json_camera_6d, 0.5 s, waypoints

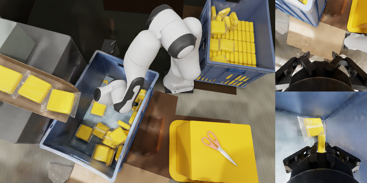R -22 81 1111, 56 19 80, 78 18 -59, 26. L -74 552 698, 0 33 94, 100 1 -1, 85. Camera 1152, 0 -33 -94
{"right": {"position": [-0.022, 0.081, 1.111], "rotation": [0.263, -0.964, 0.049, 0.783, 0.183, -0.594], "gripper": 0.026}, "left": {"position": [-0.074, 0.552, 0.698], "rotation": [0.012, -0.944, 0.328, 1.000, 0.010, -0.008], "gripper": 0.085}}

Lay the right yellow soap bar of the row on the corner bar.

{"right": {"position": [-0.027, 0.071, 1.090], "rotation": [0.248, -0.967, 0.050, 0.785, 0.171, -0.596], "gripper": 0.000}, "left": {"position": [-0.074, 0.552, 0.698], "rotation": [0.012, -0.944, 0.328, 1.000, 0.010, -0.008], "gripper": 0.085}}
